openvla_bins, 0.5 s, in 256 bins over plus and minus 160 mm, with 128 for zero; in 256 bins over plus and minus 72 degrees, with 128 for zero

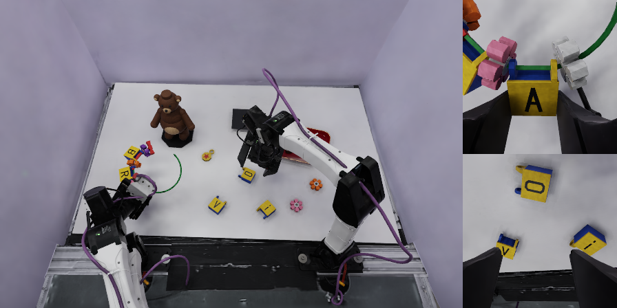R 76 44 923, -10 32 94, 93 37 -3, 69. L -306 134 912, 22 -40 89, 80 60 7, 43. Camera 949, 0 -52 -86

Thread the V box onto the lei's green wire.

53 189 142 126 143 136 205 137 71 122 162 128 157 0
